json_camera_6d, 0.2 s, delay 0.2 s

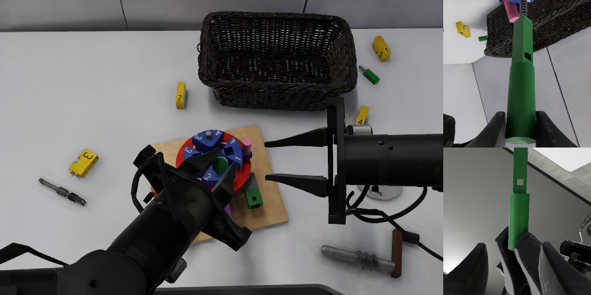R 64 16 505, -96 1 29, 3 100 6, 35. L -3 22 501, 41 -46 79, -76 -65 2, 17. Camera 698, 1 -50 -87
{"right": {"position": [0.064, 0.016, 0.505], "rotation": [0.293, -0.069, 0.954, 0.028, 0.998, 0.064], "gripper": 0.035}, "left": {"position": [-0.003, 0.022, 0.501], "rotation": [-0.499, 0.610, 0.615, -0.761, -0.648, 0.024], "gripper": 0.017}}

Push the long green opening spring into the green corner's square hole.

{"right": {"position": [0.064, 0.015, 0.504], "rotation": [0.292, -0.071, 0.954, 0.028, 0.997, 0.066], "gripper": 0.034}, "left": {"position": [0.003, 0.018, 0.488], "rotation": [-0.530, 0.543, 0.652, -0.729, -0.685, -0.022], "gripper": 0.000}}
